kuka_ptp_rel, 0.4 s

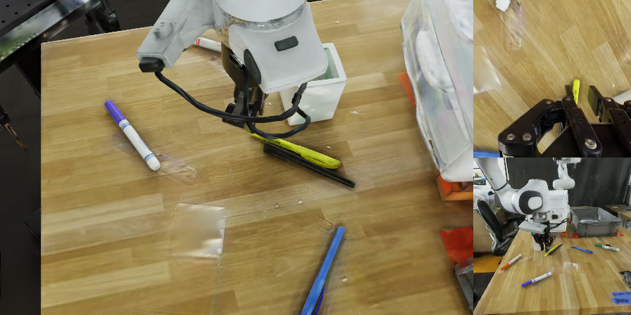R joints 10 33 1 -119 -2 154 -8, 570 110 52, -1 -1 -100, -33 95 0, 26. Camera 759 -133 539, -30 33 -89, 74 67 0

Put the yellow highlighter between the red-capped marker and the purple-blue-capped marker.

GRIP(26.0)
